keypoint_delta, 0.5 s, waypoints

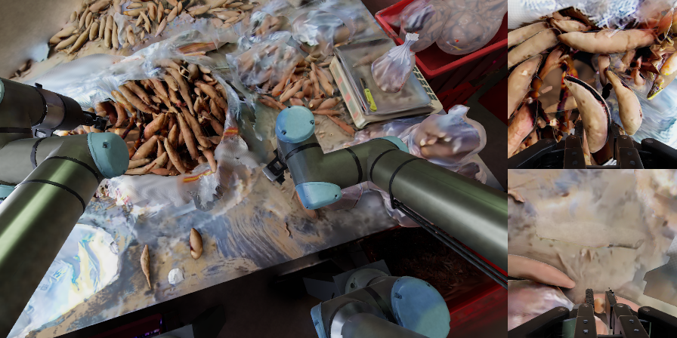R 107 686 283, 10 99 9, -65 0 76, 15. L -429 524 374, -7 87 49, -93 -23 28, 29. Camera 1536, -1 92 39, 100 1 0

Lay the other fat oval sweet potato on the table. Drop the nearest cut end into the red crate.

R616384464485501506507501485 L622501391531522464478505483
